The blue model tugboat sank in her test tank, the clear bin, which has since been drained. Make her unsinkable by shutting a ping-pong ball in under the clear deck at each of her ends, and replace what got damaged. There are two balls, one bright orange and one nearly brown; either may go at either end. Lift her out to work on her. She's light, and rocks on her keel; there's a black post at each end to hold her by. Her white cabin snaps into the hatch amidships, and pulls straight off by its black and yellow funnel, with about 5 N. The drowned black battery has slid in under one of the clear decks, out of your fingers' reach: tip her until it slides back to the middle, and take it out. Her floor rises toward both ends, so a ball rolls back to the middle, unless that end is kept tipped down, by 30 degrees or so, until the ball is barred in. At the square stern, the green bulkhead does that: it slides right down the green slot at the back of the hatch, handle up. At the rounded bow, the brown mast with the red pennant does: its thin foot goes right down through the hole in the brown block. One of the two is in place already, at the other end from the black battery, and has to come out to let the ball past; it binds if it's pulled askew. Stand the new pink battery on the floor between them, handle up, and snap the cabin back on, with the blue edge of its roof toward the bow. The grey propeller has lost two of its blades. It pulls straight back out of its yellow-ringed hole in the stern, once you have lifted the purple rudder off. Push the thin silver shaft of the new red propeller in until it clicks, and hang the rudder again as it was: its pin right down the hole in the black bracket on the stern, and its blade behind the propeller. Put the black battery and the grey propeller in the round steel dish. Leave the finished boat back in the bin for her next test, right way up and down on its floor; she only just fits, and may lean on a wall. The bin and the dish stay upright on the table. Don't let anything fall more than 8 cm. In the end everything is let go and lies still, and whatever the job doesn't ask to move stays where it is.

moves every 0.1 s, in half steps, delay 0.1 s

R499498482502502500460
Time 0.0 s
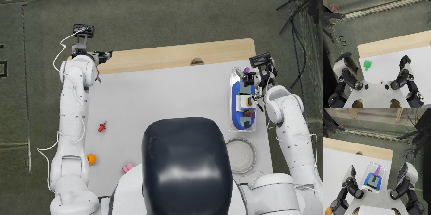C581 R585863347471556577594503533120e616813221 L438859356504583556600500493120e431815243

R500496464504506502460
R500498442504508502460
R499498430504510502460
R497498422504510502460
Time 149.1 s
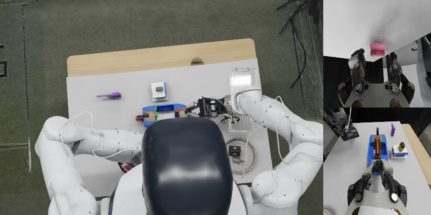C581 R525884304407534491490501600010e612801267 L470897249470593477560500420063e426793268

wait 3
L496512498
L494520496
L495522492
L496518494
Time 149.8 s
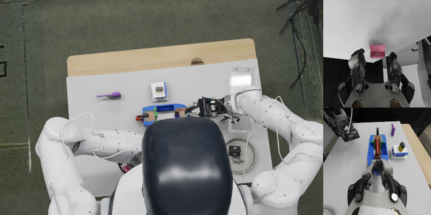C581 R525884304407534491490501600010e612801267 L470899249470593477560500420063e426794268

L496514496
L496514496e506498504
L496514494e508498505
L494514500
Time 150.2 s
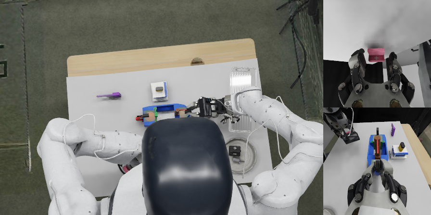C581 R525884304407534491490501600010e612801267 L470902247471593477560499420063e427795267

L496510500
L498504498
hold
hold
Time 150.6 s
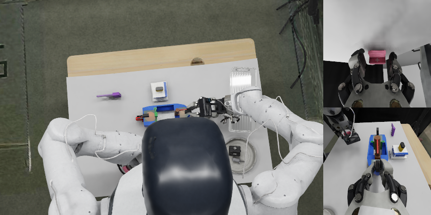C581 R525884304407534491490501600010e612801267 L469904248470593477560500420063e427795267

hold
L500502498500498500460
L500500498500498500460
L498500498500500500460
L498500500500500500460
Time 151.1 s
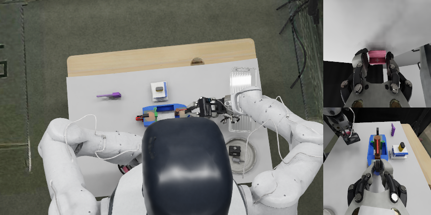C581 R525884304407534491490501600010e612801267 L469904247471593477560500420047e427796267

L500500500500500500460
L500500500500500500460
hold
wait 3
L500500502500500500518
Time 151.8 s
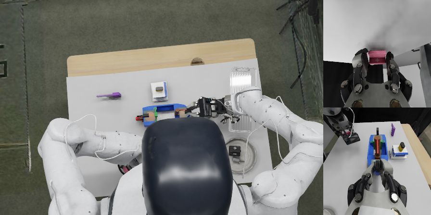C581 R525884304407534491490501600010e612801267 L469904247471593477560499420047e427796267

L500500500500500500518
L500500500500500500515
hold
hold
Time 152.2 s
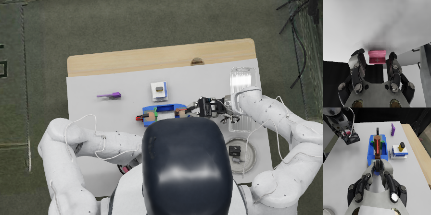C581 R525884304407534491490501600010e612801267 L469904247471593477560499420063e427795267

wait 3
L500498502
L506484504
L509470509
L509468511
L507472509
